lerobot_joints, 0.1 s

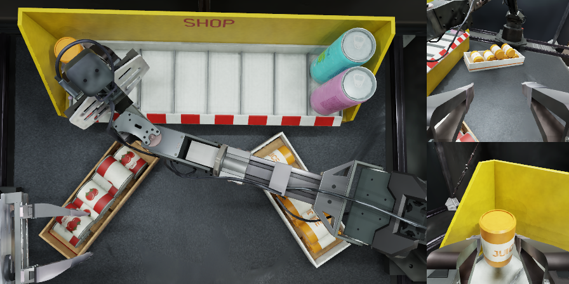R joints -18 53 -38 -84 28 92, 322 216 156, 69 67 -27, 69 -72 0, 41. L joints 7 -45 80 10 -21 -19, 32 185 193, 8 -96 -26, -98 -12 15, 53. Camera 149 -2 708, 5 -3 -100, 0 -100 3
{"right_j1.pos": -17.5, "right_j2.pos": 52.7, "right_j3.pos": -38.4, "right_j4.pos": -84.4, "right_j5.pos": 27.8, "right_j6.pos": 92.0, "right_grip.pos": 77, "left_j1.pos": 7.1, "left_j2.pos": -45.5, "left_j3.pos": 80.2, "left_j4.pos": 10.2, "left_j5.pos": -20.9, "left_j6.pos": -19.2, "left_grip.pos": 100}

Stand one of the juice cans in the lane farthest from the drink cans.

{"right_j1.pos": -17.3, "right_j2.pos": 53.6, "right_j3.pos": -37.5, "right_j4.pos": -86.4, "right_j5.pos": 27.7, "right_j6.pos": 94.4, "right_grip.pos": 52, "left_j1.pos": 7.1, "left_j2.pos": -45.5, "left_j3.pos": 80.2, "left_j4.pos": 10.2, "left_j5.pos": -20.9, "left_j6.pos": -19.2, "left_grip.pos": 100}
